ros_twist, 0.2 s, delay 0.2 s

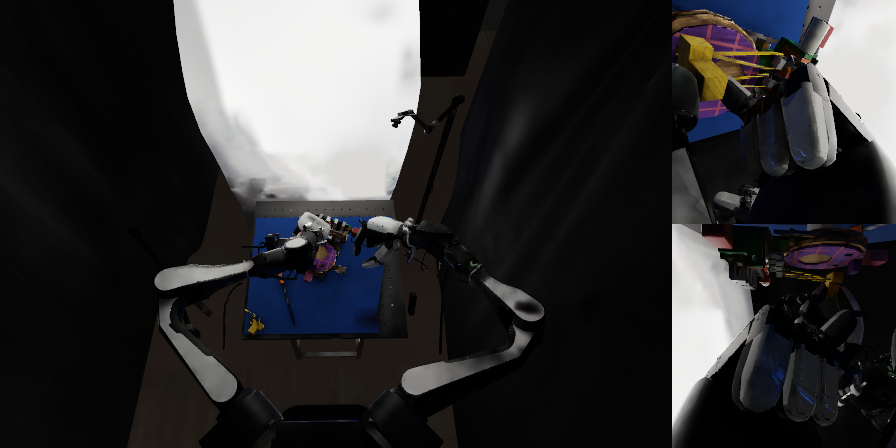R 396 -99 167, -54 82 -19, -84 -54 7, 27, tips 47 100 66, 49 47 72, 27 75 4, 40 74 -11, 54 71 -26. L 431 59 128, -22 -22 -95, 93 -34 -14, 17, tips 31 -96 70, 28 -55 72, 13 -73 13, 26 -76 -3, 41 -77 -14. Camera -139 -24 1206, 53 0 -85, 0 -100 0

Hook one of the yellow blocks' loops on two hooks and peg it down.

right_twist: {linear: {x: 0.000, y: 0.000, z: 0.000}, angular: {x: 0.00, y: 0.00, z: 0.00}}
right_gripper: {position: 0.031}
right_thumb: {thumb_x: 0.000, thumb_y: 0.000, thumb_z: 0.000}
right_index: {index_x: 0.000, index_y: 0.000, index_z: 0.000}
right_middle: {middle_x: 0.000, middle_y: 0.000, middle_z: 0.000}
right_ring: {ring_x: 0.000, ring_y: 0.000, ring_z: 0.000}
right_little: {little_x: 0.000, little_y: 0.000, little_z: 0.000}
left_twist: {linear: {x: -0.006, y: 0.007, z: -0.011}, angular: {x: 0.00, y: -0.14, z: -0.01}}
left_gripper: {position: 0.000}
left_thumb: {thumb_x: 0.000, thumb_y: 0.000, thumb_z: 0.000}
left_index: {index_x: 0.000, index_y: 0.000, index_z: 0.000}
left_middle: {middle_x: 0.000, middle_y: 0.000, middle_z: 0.000}
left_ring: {ring_x: 0.000, ring_y: 0.000, ring_z: 0.000}
left_little: {little_x: 0.000, little_y: 0.000, little_z: 0.000}
